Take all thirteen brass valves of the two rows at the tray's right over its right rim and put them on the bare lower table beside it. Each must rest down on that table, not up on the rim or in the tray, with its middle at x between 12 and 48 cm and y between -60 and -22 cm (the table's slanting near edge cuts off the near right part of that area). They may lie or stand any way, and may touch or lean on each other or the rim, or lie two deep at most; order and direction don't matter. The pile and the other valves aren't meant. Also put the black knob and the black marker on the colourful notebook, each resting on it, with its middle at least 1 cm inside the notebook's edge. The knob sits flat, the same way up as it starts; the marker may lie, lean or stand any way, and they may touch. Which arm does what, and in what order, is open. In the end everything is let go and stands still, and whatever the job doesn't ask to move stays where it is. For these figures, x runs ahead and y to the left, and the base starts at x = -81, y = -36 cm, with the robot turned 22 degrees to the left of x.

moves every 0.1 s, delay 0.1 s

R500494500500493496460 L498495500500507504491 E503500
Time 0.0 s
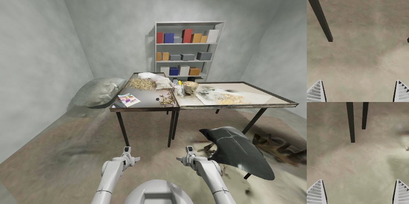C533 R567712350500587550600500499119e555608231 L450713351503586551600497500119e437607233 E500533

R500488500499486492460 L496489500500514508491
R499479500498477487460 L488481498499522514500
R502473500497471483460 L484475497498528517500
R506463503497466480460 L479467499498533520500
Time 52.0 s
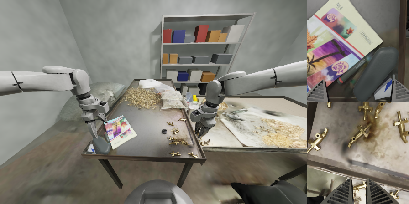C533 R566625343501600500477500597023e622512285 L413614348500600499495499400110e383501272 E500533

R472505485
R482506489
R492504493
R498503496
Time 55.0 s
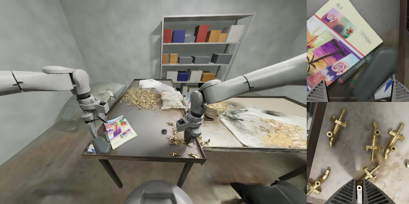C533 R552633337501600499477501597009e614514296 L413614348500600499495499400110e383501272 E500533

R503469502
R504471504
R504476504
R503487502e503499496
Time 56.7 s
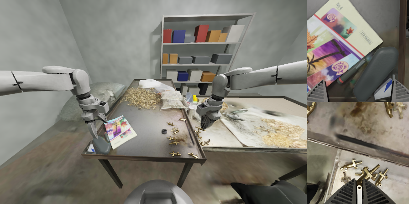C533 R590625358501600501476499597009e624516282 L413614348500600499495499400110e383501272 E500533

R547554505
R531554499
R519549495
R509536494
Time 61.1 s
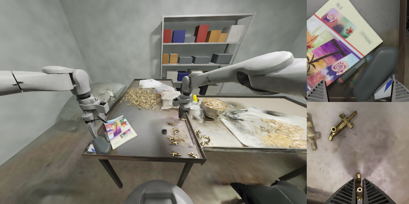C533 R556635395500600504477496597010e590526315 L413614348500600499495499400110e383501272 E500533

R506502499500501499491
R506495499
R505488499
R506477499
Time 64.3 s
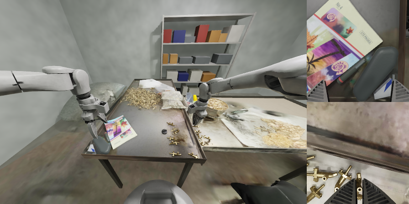C533 R585647383502600500478500598010e606527306 L413614348500600499495499400110e383501272 E500533

R499515500499499500514
R498508501499499500511
R496503502500500500510
R496501501
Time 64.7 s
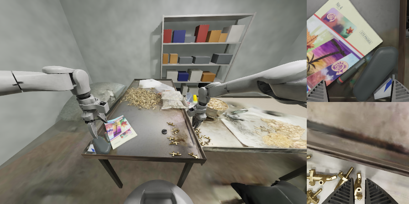C533 R586651382503600499478502597019e604530307 L413614348500600499495499400110e383501272 E500533

R496500502
R495499502
R496499502
R496499502
R496499503
R496499503
R496499503
R496499503
R496499503
R496499503
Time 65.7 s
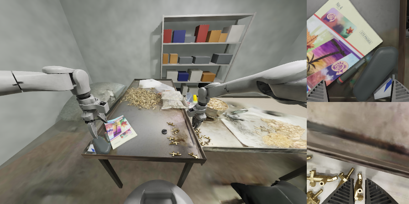C533 R586651382502600499478502597019e604531307 L413614348500600499495499400110e383501272 E500533

R498500502
hold
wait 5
R499488500
R499477500500499501500
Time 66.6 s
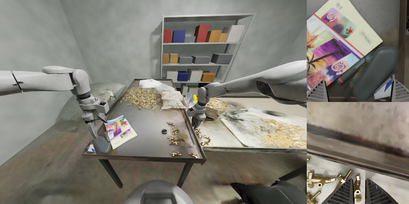C533 R585650383502600499477501597019e605529307 L413614348500600499495499400110e383501272 E500533

R496461500500499501505
R493451500500500500505
R483445500
R473444500
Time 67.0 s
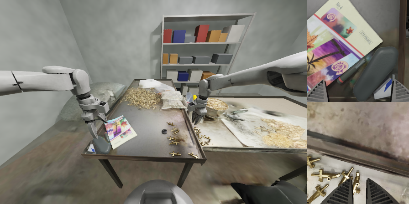C533 R581633382502600499477502597023e605521306 L413614348500600499495499400110e383501272 E500533

R457457500
R446471500
R441491496
R439504496
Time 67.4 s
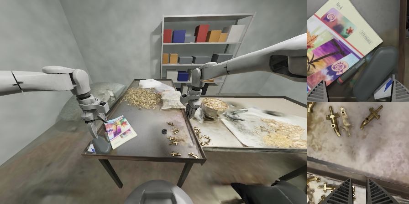C533 R561621382501600500478501597023e599514309 L413614348500600499495499400110e383501272 E500533

R449513495
R460516494
R473513495
R482510497
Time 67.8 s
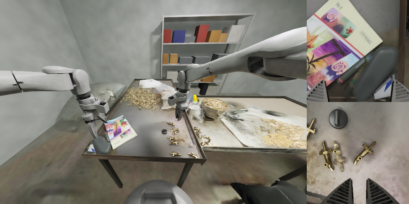C533 R544625381501600499477501597023e590515314 L413614348500600499495499400110e383501272 E500533

R492505498
R498502499
hold
hold
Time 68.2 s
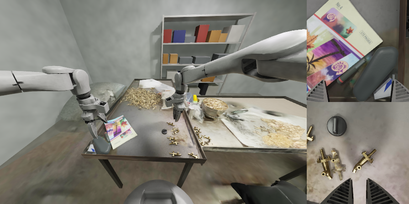C533 R542627381502600499477501597023e587516315 L413614348500600499495499400110e383501272 E500533

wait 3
R493503497
R487505496
R486511496
R488518496
R493519497
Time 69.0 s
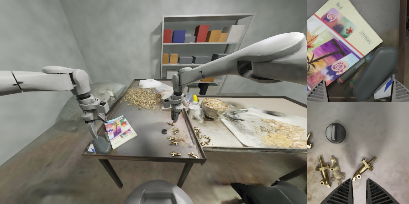C533 R537631380501600499477501597023e585518316 L413614348500600499495499400110e383501272 E500533

R497516498
R500511499
R500507500
R501503501501500500477
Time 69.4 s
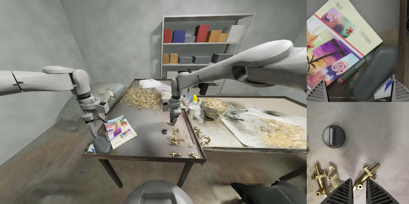C533 R536635379501600499477501597023e584520317 L413614348500600499495499400110e383501272 E500533

R501501501501500500477
R501500500500500500492
R501500500500500500492
R501500500500500500492
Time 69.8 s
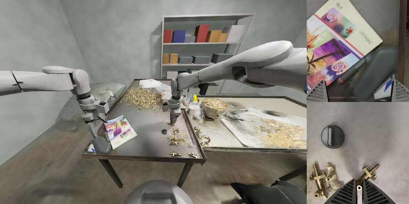C533 R536635380501600500477501597009e585520317 L413614348500600499495499400110e383501272 E500533

R501493500
R501486499
R502475500
R503467501
R504470502
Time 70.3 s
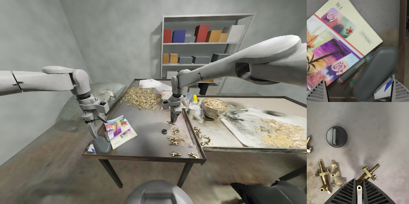C533 R536628379501600499477501597009e586517316 L413614348500600499495499400110e383501272 E500533

R504475502
R503486501
R501494501
R500498500
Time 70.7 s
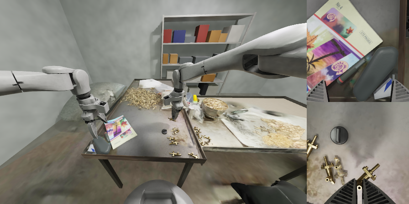C533 R538622380501600500477501597009e587513315 L413614348500600499495499400110e383501272 E500533

R500498499
hold
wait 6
R512496502
R523492504
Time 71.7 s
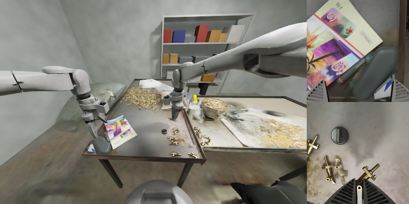C533 R538621379500600499477501597009e589512314 L413614348500600499495499400110e383501272 E500533

R541489507
R553488507
R562488510
R568490511
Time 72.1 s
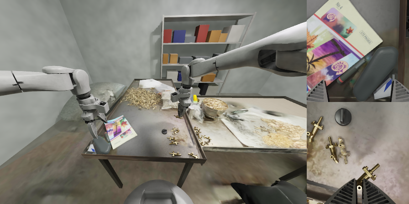C533 R555616382500600499476501597009e597511310 L413614348500600499495499400110e383501272 E500533

R570501510501501499492
R569510510
R562527507
R557543504e509524498
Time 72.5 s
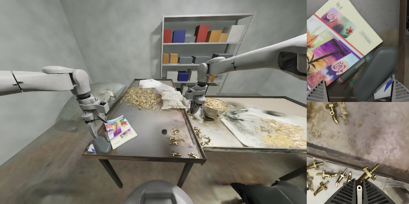C533 R580617387500600502477499597009e604515306 L413614348500600499495499400110e383501272 E500533

R543559501e503530502
R530564500
R518560496
R512551494
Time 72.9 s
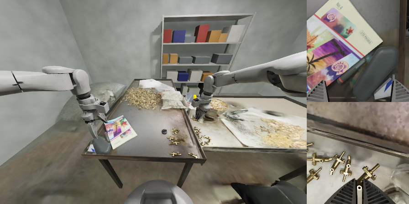C533 R593639389500600501478499598009e605526306 L413614348500600499495499400110e383501272 E500533

R506537496
R503526497
R501515499500499499514
R500510499500499499512
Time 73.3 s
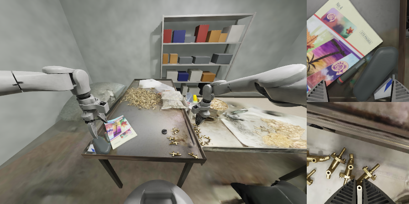C533 R594649388501600500478500597010e603533307 L413614348500600499495499400110e383501272 E500533

R501505500500499499510
R502503500
R502502500
R501502500
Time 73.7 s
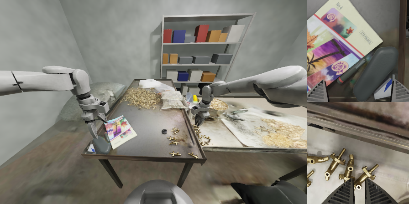C533 R594650388502600500477500597019e603534308 L413614348500600499495499400110e383501272 E500533

R501502500
R501502500
R502502500
R502502500
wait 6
R499489500
R498477499
R493462496501501500505
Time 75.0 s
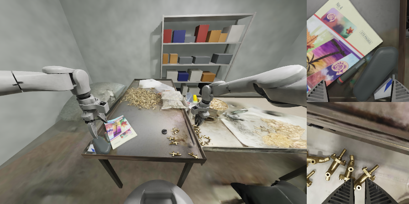C533 R593647388501600500476500597019e604530307 L413614348500600499495499400110e383501272 E500533

R489454492500501500505
R477454484
R465459478
R456470472
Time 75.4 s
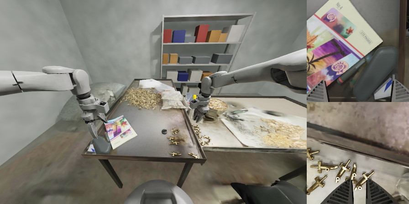C533 R582630382501600500476500597023e606518305 L413614348500600499495499400110e383501272 E500533

R453479472
R451490469
R447496470
R453499475
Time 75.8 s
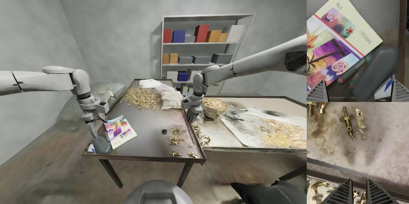C533 R561626371501600500477500597023e605509304 L413614348500600499495499400110e383501272 E500533

R463502479
R476503485
R484503489e495505505
R492503493e499506503
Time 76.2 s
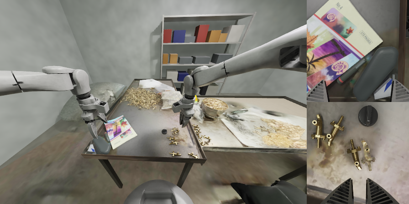C533 R549626365501600501477499597023e601508306 L413614348500600499495499400110e383501272 E500533

R500503495
R502501497
R501501497
R501501497
R501500498
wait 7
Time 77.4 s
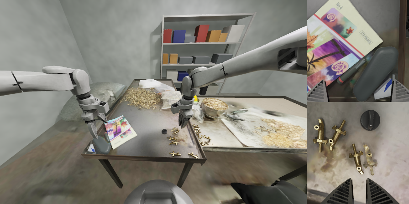C533 R549627364502600500477500597023e601509307 L413614348500600499495499400110e383501272 E500533

hold
R494502498499500500500
R487505496
R487513496
R490519497
R494519498
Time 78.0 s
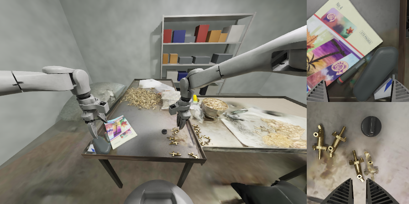C533 R545631363502600500477501597023e599511309 L413614348500600499495499400110e383501272 E500533

R496516498
R498511500
R499507500
R499504501500500501478
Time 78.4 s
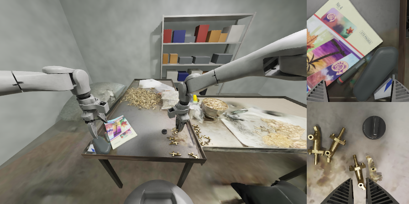C533 R544635362502600499477501597023e598513310 L413614348500600499495499400110e383501272 E500533

R499502501500500501478
R499501501500500500492
R499501501500500500492
R500501500500500500492
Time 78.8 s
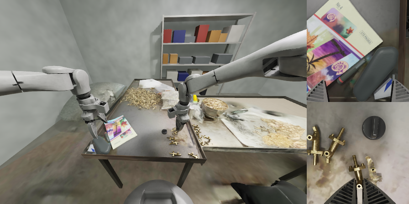C533 R544635363501600499477501597009e598513310 L413614348500600499495499400110e383501272 E500533

R500494500
R500487500
R501476501
R501469501
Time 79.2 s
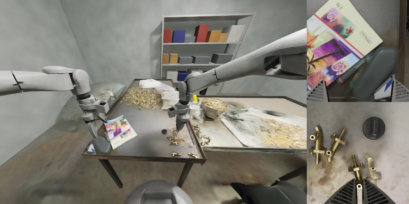C533 R544631362502600499477502597009e598511309 L413614348500600499495499400110e383501272 E500533

R502471502
R503476502e507493494
R502486501e505499496
R502495502
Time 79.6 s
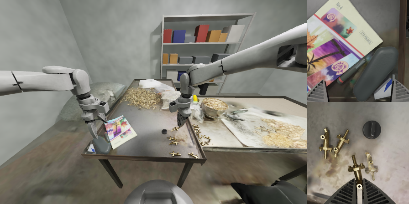C533 R545622362501600499477501597009e600508307 L413614348500600499495499400110e383501272 E500533

R500499501
R500499502
R500499502
R500499502
R500499502
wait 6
R511498502
R522497504
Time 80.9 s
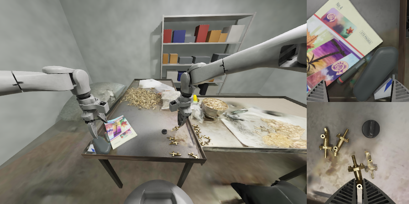C533 R546621363501600500476500597009e602508306 L413614348500600499495499400110e383501272 E500533

R541498505
R553498506
R561500508
R564502509
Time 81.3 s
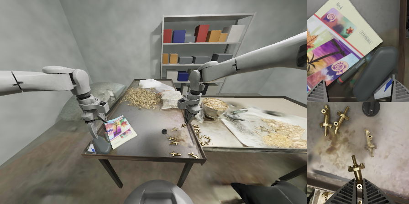C533 R564619367501600500476500597009e609508300 L413614348500600499495499400110e383501272 E500533

R566508509
R565513508
R563523506
R560532503
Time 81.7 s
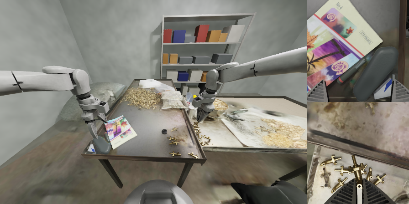C533 R589622373501600501476499597009e616514294 L413614348500600499495499400110e383501272 E500533

R552546500
R545556499
R530554495
R517548494
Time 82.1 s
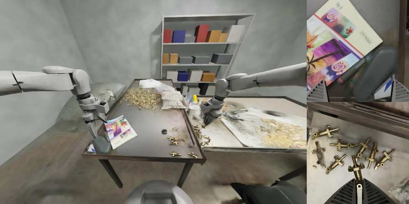C533 R606639375501600501477500597009e617523294 L413614348500600499495499400110e383501272 E500533

R506535495
R502526496
R499516497500500500514
R499510498500500500512
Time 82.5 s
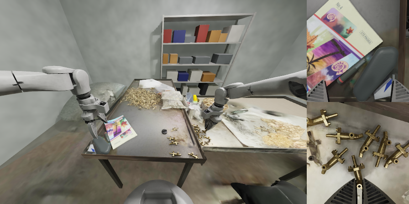C533 R608649375501600500477500597010e616529296 L413614348500600499495499400110e383501272 E500533

R500506498499500500510
R500504498
R498503497
R498502497
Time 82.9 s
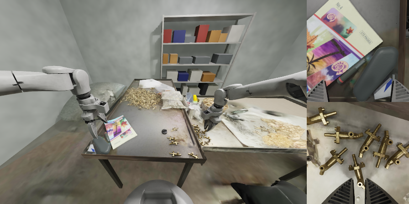C533 R609650375502600500477501597019e616530297 L413614348500600499495499400110e383501272 E500533

R498502497
R498502497
R498502497
R499502497
R500502498
R500502498
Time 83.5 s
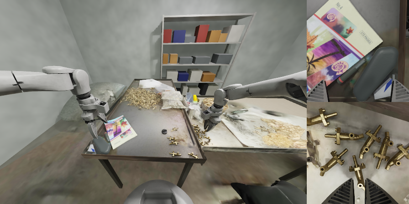C533 R608651374502600499477501597019e616529296 L413614348500600499495499400110e383501272 E500533

R500502499
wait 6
R498488499
R496477499
R488464500501500500505
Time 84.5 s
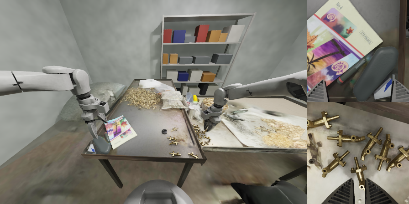C533 R606647374501600499476501597019e616527296 L413614348500600499495499400110e383501272 E500533

R480458498501501500505
R466461496
R455466495
R447474494
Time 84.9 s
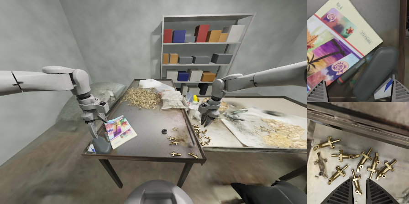C533 R592632372500600499478501597023e616518296 L413614348500600499495499400110e383501272 E500533

R441479496
R438486496
R439491495
R439496495
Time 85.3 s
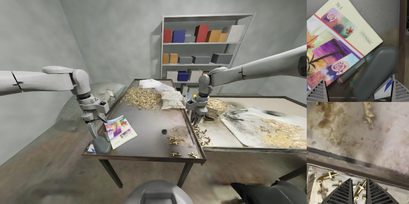C533 R567626370500600500478500598023e609513301 L413614348500600499495499400110e383501272 E500533

R439500494
R450504493
R459506494
R473505496
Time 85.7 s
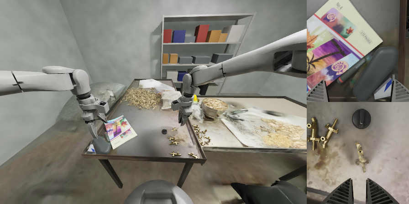C533 R545626368500600500478500597023e600512308 L413614348500600499495499400110e383501272 E500533

R483504497e489508508
R493502500e495507504
R500503499
R502502500
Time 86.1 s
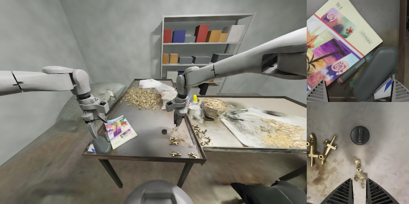C533 R540626367500600499477501597023e596513311 L413614348500600499495499400110e383501272 E500533

R502501501
R502500501
R502500501
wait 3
R495502499
R488505498
R486512496
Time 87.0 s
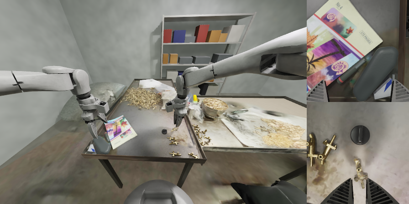C533 R538627367501600500477500597023e595514312 L413614348500600499495499400110e383501272 E500533

R489518496
R494518497
R497517498
R499511499
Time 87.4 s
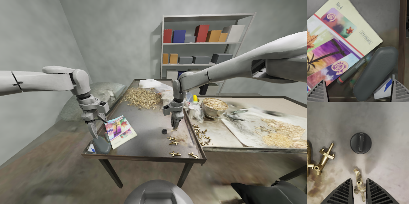C533 R536634366501600500477500597023e592517313 L413614348500600499495499400110e383501272 E500533

R500507500
R500504501500500500478
R500502500500500500478
R500501500500500500492
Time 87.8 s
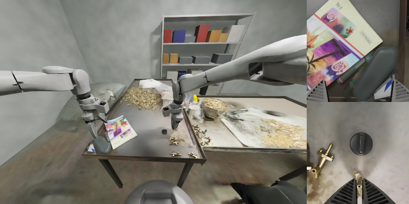C533 R536635366501600500477501597009e592518314 L413614348500600499495499400110e383501272 E500533

R500501500500500500492
R500501500500500500492
R500494500
R500487500
R501475500
R502468501
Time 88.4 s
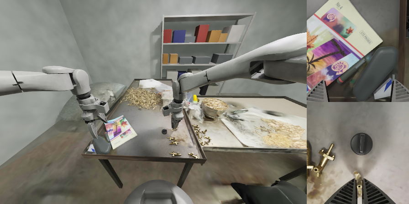C533 R536631366501600499477501597009e593516313 L413614348500600499495499400110e383501272 E500533

R503470502
R504475502
R502485501
R500494500
